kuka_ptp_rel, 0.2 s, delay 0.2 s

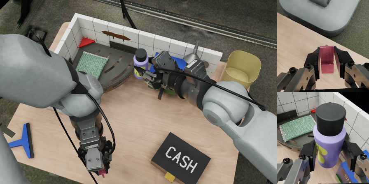R joints -13 67 -34 102 54 -42 4, 501 211 262, 41 76 -50, 89 -46 3, 41. L joints -70 -53 146 -122 -16 -23 30, 195 228 129, -33 -21 -92, -54 84 0, 22. Camera 83 78 994, 41 14 -90, 32 -95 0

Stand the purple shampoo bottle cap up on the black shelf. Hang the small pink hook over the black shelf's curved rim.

R: PTP_REL {A1 0.90, A2 1.85, A3 -4.24, A4 -4.97, A5 0.42, A6 5.41, A7 0.52}
R: GRIP(0.0)
L: PTP_REL {A1 -0.16, A2 0.09, A3 0.12, A4 -0.07, A5 0.03, A6 0.05, A7 0.00}
L: GRIP(0.0)
